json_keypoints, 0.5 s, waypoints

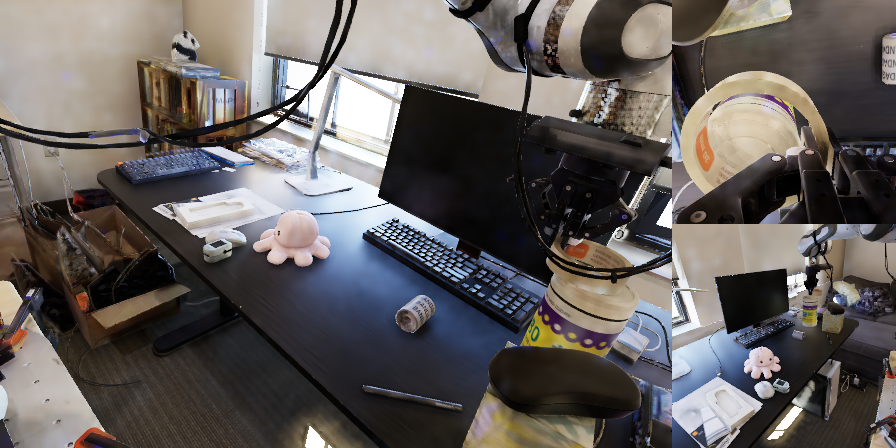R 635 -416 250, 0 0 -100, 18 98 0, 11. Camera 60 -447 474, 72 54 -44, 64 -76 13
{"arm": {"points": [634.7, -415.5, 370.0, 632.4, -430.7, 250.0, 637.7, -400.6, 250.0]}}

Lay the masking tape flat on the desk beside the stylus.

{"arm": {"points": [545.1, -265.1, 345.7, 543.3, -274.7, 225.7, 546.8, -254.8, 225.8]}}
